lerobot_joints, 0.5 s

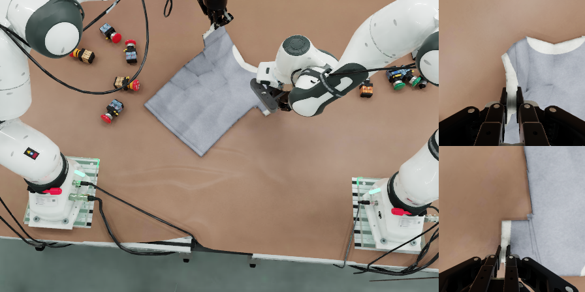R joints 25 19 22 -141 -21 158 -62, 306 -163 20, 0 0 -100, 80 60 0, 11. L joints -25 30 -19 -94 11 123 -11, 507 64 179, 2 1 -100, -63 -77 -2, 12. Camera -303 15 1217, 35 1 -94, 6 -100 1
{"right_j1.pos": 25.2, "right_j2.pos": 18.8, "right_j3.pos": 21.7, "right_j4.pos": -141.0, "right_j5.pos": -21.0, "right_j6.pos": 158.3, "right_j7.pos": -61.9, "right_grip.pos": 13, "left_j1.pos": -25.3, "left_j2.pos": 29.9, "left_j3.pos": -19.4, "left_j4.pos": -93.6, "left_j5.pos": 11.3, "left_j6.pos": 123.1, "left_j7.pos": -10.7, "left_grip.pos": 13}

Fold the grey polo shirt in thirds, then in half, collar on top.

{"right_j1.pos": 25.2, "right_j2.pos": 18.8, "right_j3.pos": 21.7, "right_j4.pos": -141.0, "right_j5.pos": -21.0, "right_j6.pos": 158.3, "right_j7.pos": -61.9, "right_grip.pos": 0, "left_j1.pos": -27.6, "left_j2.pos": 32.2, "left_j3.pos": -22.2, "left_j4.pos": -90.4, "left_j5.pos": 6.3, "left_j6.pos": 122.2, "left_j7.pos": -13.0, "left_grip.pos": 0}
